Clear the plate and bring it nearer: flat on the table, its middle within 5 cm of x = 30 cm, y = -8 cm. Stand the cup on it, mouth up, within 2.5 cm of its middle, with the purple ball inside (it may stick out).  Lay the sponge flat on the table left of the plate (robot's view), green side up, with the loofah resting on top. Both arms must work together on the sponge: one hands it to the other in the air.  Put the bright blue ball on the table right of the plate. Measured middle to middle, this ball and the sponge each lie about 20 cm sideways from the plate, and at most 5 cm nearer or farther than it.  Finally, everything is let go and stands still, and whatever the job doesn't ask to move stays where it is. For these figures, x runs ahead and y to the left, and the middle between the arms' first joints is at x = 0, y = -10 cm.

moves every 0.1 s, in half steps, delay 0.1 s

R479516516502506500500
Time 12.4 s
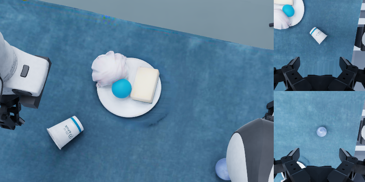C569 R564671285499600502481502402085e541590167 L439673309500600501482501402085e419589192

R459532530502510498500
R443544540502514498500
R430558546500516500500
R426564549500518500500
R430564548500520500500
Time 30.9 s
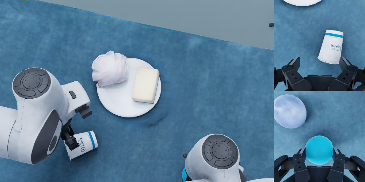C569 R538741279500600500456500410053e545583222 L450726307499600499551500414085e430581229

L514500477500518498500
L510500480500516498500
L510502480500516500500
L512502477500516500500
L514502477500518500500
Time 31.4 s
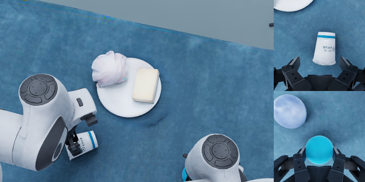C569 R538741279500600500456500410053e545583222 L454726304499600499543500410085e430581227

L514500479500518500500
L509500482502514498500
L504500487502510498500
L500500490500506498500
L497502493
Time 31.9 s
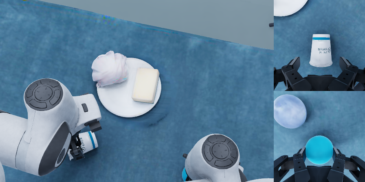C569 R538741279500600500456500410053e545583222 L456726302499600500537500407085e430581226

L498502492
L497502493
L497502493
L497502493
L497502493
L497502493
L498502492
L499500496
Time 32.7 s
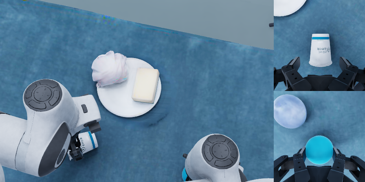C569 R538741279500600500456500410053e545583222 L456726302500600499536499407085e430581225

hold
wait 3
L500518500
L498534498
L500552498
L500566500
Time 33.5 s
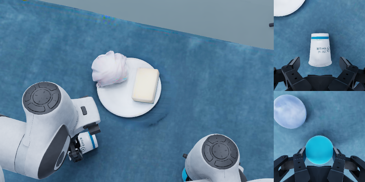C569 R538741279500600500456500410053e545583222 L455727301500600500535500406085e431581226

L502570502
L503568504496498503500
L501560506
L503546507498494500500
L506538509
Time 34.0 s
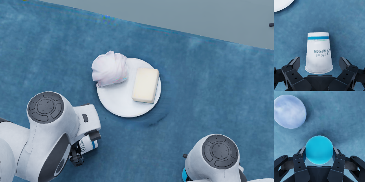C569 R538741279500600500456500410053e545583222 L455735300499600501534501406085e432582237

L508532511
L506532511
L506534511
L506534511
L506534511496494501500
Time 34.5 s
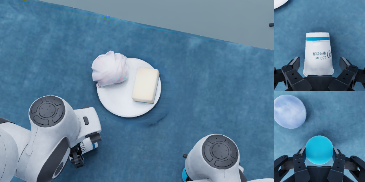C569 R539741279500600500456500410053e545583222 L455740300500600501534501406085e433583243

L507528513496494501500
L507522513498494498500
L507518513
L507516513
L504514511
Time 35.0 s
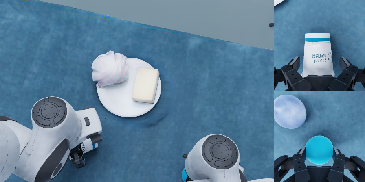C569 R539741279500600500456500410053e545583222 L455742300499600501535501406085e433584247

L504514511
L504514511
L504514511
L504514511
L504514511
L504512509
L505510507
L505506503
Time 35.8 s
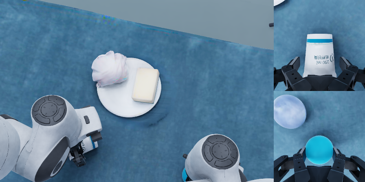C569 R539742279500600500456500410053e545583222 L455743301500600500536500407085e433585249

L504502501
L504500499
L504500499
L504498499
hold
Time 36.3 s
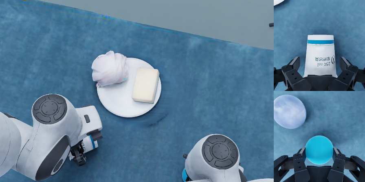C569 R539741279500600500456500410053e545583222 L455744301500600500537500407085e433585251

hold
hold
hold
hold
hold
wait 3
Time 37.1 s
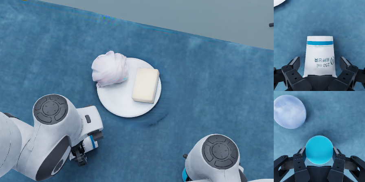C569 R539741279500600500456500410053e545583222 L456744301500600500537500407085e433585251

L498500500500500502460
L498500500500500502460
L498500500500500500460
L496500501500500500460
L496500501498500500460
